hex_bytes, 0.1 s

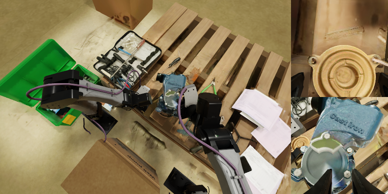R 162 548 171, -19 70 68, 96 -1 28, 23. L -32 749 237, 22 90 39, 84 3 -54, 90. Camera 768, 0 95 32, 100 0 0

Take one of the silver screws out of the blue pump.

800800800800800800BEE7F87FE7FE800800800000
